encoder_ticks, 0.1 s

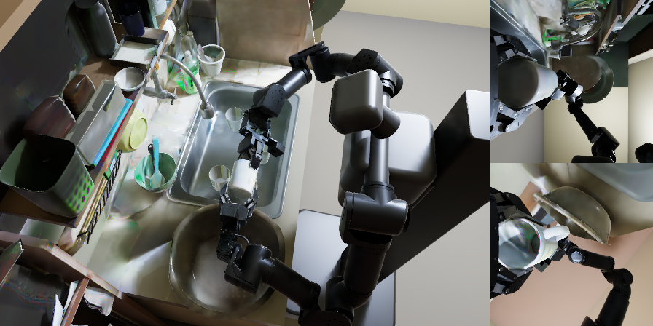R joints -39 -47 60 -110 78 -29 -24, 355 52 324, 0 100 -1, -59 1 81, 81. L joints 4 29 0 -116 30 18 -78, 355 108 325, 0 -100 -1, -100 0 -1, 76. Camera 237 624 1336, 11 -51 -85, -98 -21 0
1605,1518,2729,795,2930,1717,1780,81,2092,2380,2051,726,2389,2251,1166,76

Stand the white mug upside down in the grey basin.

1605,1518,2729,795,2930,1717,1780,68,2092,2380,2051,726,2389,2251,1166,62
